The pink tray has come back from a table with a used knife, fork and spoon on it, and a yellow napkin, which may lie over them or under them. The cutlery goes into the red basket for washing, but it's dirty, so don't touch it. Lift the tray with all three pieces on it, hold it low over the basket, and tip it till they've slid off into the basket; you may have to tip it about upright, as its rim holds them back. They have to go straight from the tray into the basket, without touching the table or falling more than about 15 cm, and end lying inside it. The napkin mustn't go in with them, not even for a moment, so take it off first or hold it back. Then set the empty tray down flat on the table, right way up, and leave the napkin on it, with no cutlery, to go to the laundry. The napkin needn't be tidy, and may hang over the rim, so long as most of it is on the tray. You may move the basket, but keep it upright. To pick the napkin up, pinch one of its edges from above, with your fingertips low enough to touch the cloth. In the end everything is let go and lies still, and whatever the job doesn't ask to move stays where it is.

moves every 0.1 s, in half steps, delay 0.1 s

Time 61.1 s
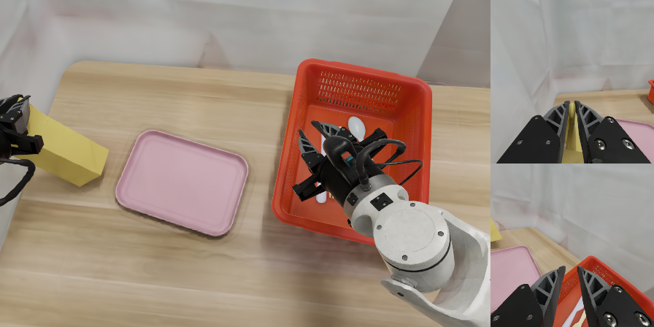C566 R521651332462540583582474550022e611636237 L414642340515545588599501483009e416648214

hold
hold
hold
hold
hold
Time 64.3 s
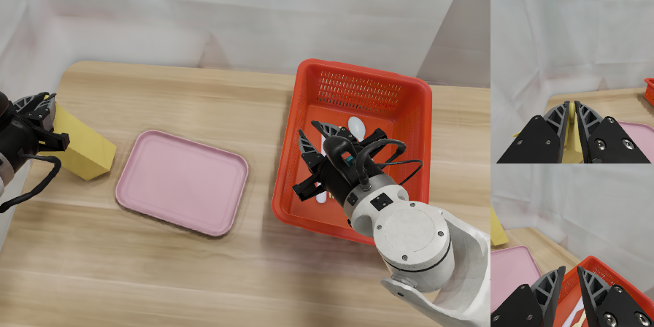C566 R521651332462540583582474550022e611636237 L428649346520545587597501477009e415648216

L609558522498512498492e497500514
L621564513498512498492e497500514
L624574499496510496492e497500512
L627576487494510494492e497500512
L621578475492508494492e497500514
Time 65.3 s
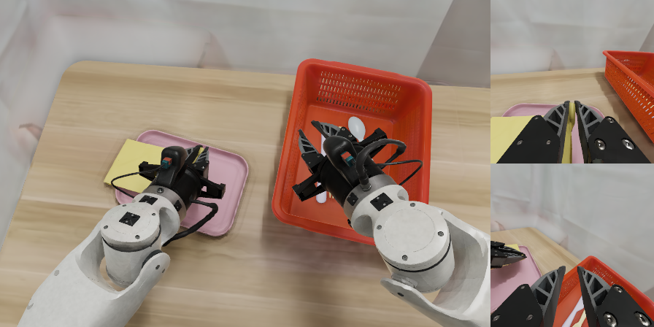C566 R521651332462540583582474550022e611636237 L483686333532553579594491468009e413648222

L545552447488500501492e498500508
L532538458492500500492e498498504
L517524475e498498502
L506510492e498500502
hold
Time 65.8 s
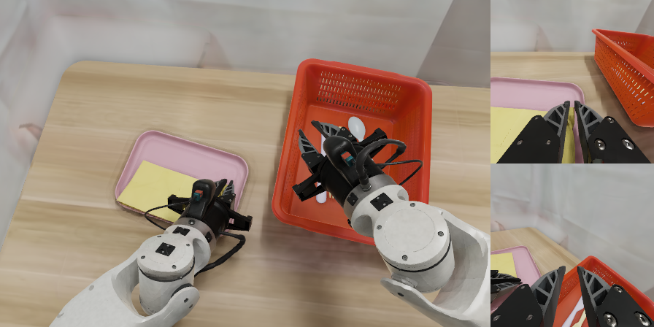C566 R521651332462540583582474550022e611636237 L489692326532557576594489468009e413648223

hold
hold
hold
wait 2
L500500500498500500518
L500500500498500500518
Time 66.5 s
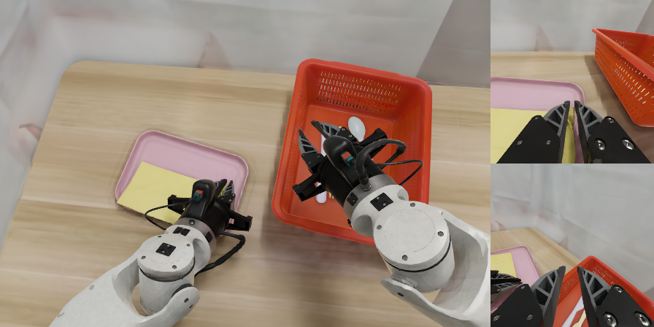C566 R521651332462540583582474550022e611636237 L489693326532557576594489469012e413648223

L500498500500500500513
hold
hold
hold
hold
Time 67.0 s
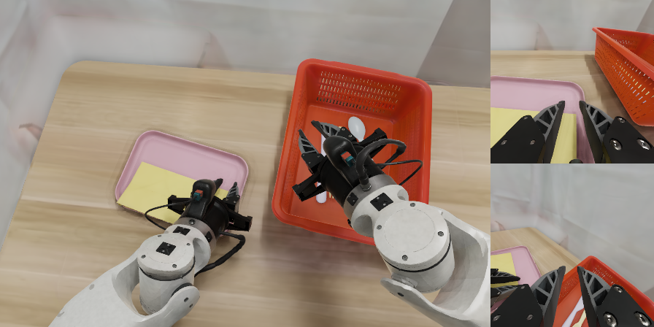C566 R521651332462540583582474550022e611636237 L489693326532557576594489469025e413647223

L498468500500500500525
L496436500500500500525
L478408503506500498513
L460400502510500497500
L442402503510500497500
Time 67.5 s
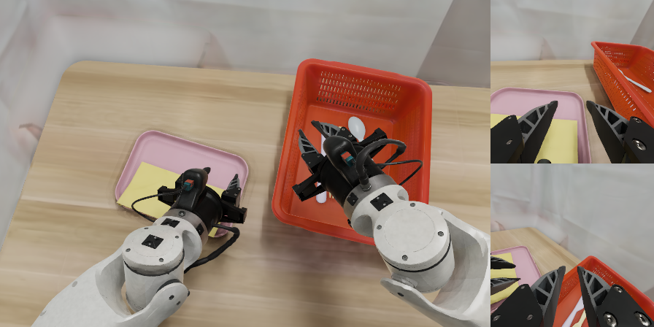C566 R521651332462540583582474550022e611636237 L484677326532555577594490469049e408642222

L436406502510500495500
L440420503512498497500
L452434501510500497500
L476466497
L494490498
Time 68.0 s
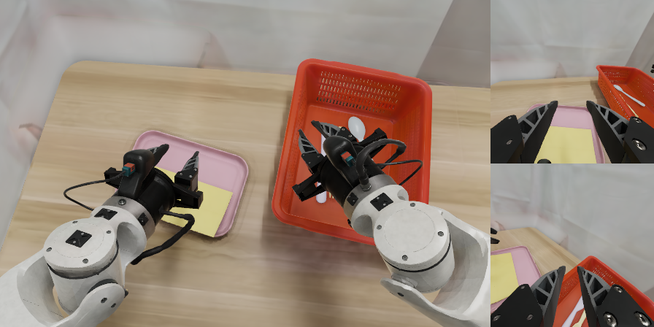C566 R521651332462540583582474550022e611636237 L470658327532548582594490469049e397630218

L504502498
hold
hold
hold
hold
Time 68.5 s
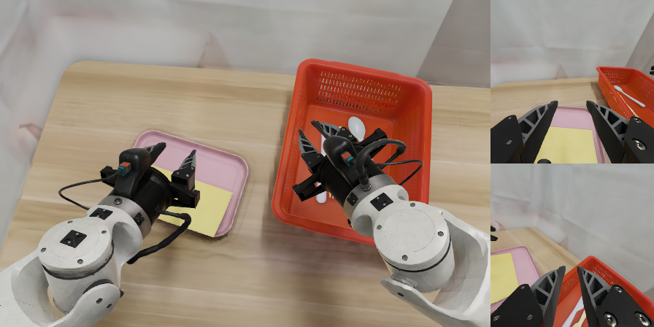C566 R521651332462540583582474550022e611636237 L470659327533548582594490468049e396628217

hold
hold
hold
hold
hold
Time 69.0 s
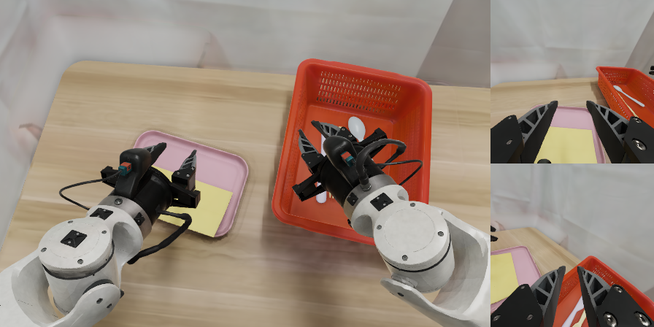C566 R521651332462540583582474550022e611636237 L471659327533548581594489468049e396628217

hold
hold
hold
hold
hold
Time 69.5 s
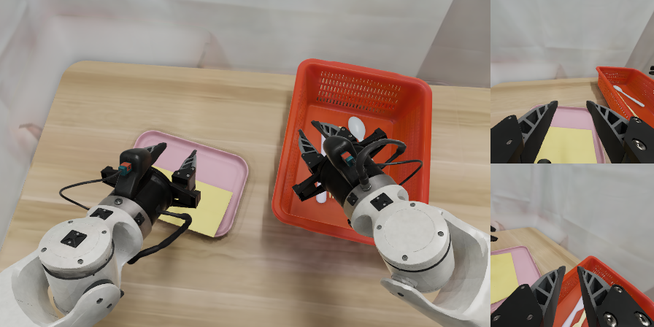C566 R521651332462540583582474550022e611636237 L471659327533548581594489468049e396629217

done
